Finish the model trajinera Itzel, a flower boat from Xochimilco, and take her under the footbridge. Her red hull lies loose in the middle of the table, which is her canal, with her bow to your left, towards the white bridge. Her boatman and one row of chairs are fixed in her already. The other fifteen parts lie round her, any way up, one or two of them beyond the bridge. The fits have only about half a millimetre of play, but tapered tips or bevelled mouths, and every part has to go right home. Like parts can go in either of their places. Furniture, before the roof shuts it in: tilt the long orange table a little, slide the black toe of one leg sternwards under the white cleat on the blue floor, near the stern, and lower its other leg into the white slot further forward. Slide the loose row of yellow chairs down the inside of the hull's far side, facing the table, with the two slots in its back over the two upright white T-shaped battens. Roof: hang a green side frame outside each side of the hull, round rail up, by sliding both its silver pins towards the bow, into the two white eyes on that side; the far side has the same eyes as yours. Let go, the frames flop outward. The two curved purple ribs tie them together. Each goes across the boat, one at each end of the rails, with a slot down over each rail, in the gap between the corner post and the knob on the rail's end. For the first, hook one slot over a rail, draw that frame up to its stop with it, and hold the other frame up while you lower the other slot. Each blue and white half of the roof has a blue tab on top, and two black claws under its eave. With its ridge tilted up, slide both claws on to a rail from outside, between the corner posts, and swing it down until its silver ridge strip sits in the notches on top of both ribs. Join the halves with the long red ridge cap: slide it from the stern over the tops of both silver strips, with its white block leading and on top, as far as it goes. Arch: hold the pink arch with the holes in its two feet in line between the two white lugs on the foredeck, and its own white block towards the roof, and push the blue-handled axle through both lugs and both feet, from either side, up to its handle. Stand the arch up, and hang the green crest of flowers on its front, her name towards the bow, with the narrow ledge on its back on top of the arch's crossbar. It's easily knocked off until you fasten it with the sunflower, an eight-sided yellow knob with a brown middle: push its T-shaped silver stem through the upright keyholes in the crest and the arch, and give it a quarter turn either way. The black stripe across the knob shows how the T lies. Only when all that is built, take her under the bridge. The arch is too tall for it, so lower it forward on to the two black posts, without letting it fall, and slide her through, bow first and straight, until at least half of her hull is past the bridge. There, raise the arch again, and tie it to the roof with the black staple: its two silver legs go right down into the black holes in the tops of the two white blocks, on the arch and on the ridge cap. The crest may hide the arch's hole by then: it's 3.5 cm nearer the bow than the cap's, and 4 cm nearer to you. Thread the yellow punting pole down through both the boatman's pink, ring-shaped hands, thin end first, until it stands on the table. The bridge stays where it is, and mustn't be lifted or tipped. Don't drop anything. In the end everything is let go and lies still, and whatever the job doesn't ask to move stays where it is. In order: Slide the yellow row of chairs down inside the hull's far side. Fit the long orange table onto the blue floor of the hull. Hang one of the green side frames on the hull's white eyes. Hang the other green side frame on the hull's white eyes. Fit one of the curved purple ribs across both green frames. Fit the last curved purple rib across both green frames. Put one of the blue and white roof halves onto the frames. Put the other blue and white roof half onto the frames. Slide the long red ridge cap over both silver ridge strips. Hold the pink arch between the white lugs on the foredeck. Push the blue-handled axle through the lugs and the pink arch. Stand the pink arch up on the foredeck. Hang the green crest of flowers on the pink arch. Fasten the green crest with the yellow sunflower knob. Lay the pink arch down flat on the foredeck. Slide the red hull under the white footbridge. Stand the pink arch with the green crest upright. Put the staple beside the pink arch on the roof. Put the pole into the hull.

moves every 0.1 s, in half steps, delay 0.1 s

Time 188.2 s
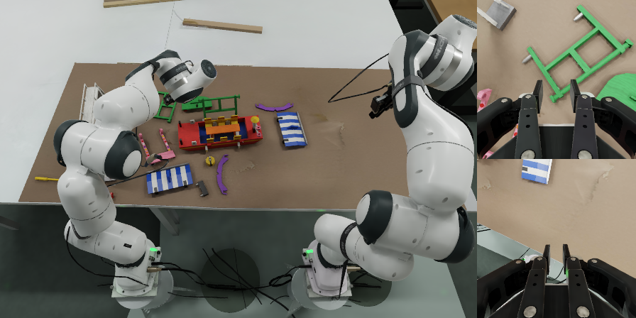C563 R619697391480598494591520537019e594648284 L429756449443580520564528571036e417659335

L497536548523446480500
L496536547523444480500
L494540549522444482500
L492542549523444483500
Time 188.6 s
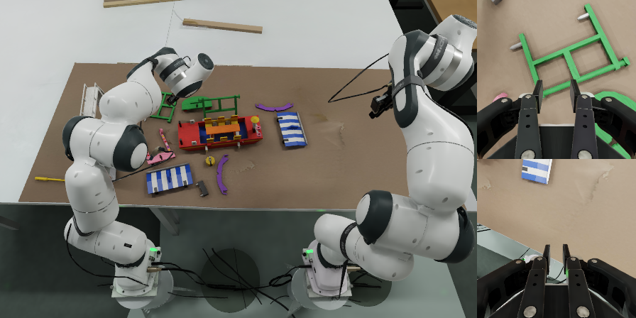C563 R619697391480598494591520537019e594648284 L429762454447584514546515587036e418664342

L489544546520450486500
L488542540518460489500
L491530532512470492500
L490524526511480494500
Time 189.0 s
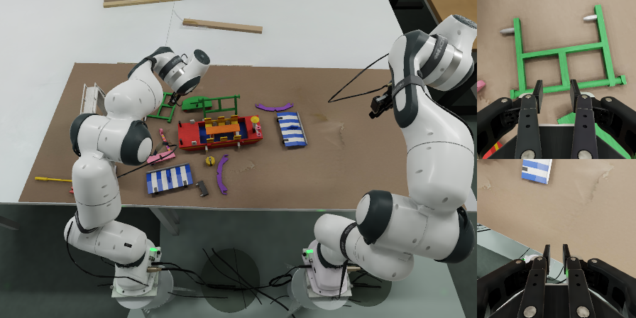C563 R619697391480598494591520537019e594648284 L428768459450586508527506596036e419669348

L489520522510484495500
L488518519508488497500
L490514518508490497500
L490514518508490497500
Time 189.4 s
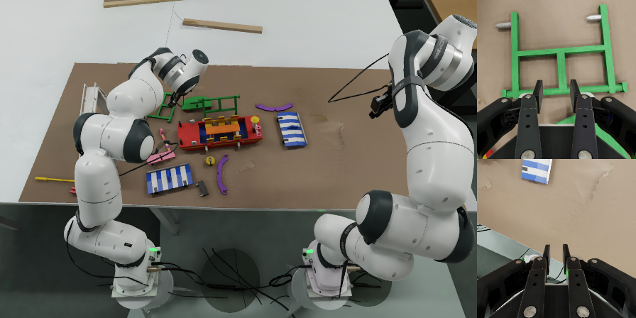C563 R619697391480598494591520537019e594648284 L427771460451587506522505597036e419671350

L491514519511490496500
L490516520511492496500
L488518519510492495500
L490514518508492497500
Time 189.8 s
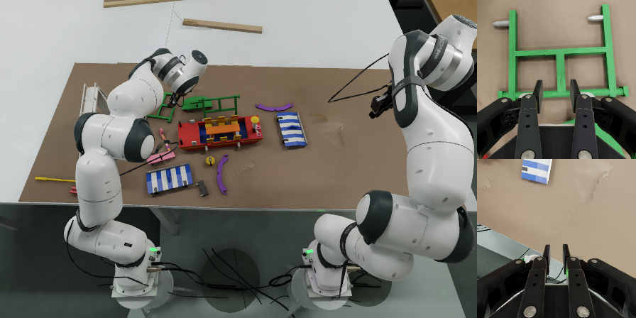C563 R619697391480598494591520537019e594648284 L426773461451587506520505598036e419672351

L492510515508494497500
L495504514508494497500
L498502514510494498500
L498502514510494498500
